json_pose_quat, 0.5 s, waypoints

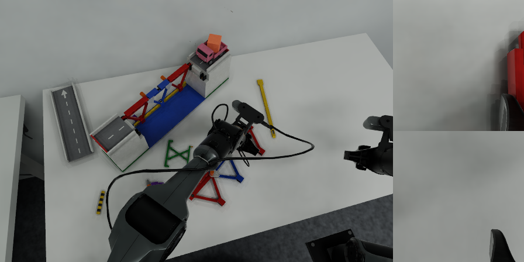R 205 -396 125, 38 -18 -91, -41 -91 0, 29. L 376 -156 12, 27 -40 -87, -82 -58 1, 18. Camera 98 54 740, 41 -11 -90, -26 -97 0
{"right": {"position": [0.205, -0.396, 0.125], "rotation": [0.047, 0.955, -0.206, 0.208], "gripper": 0.029}, "left": {"position": [0.376, -0.156, 0.012], "rotation": [0.120, 0.860, -0.445, 0.219], "gripper": 0.018}}

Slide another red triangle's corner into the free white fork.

{"right": {"gripper": 0.030}, "left": {"position": [0.370, -0.143, 0.013], "rotation": [0.114, 0.865, -0.435, 0.222], "gripper": 0.017}}
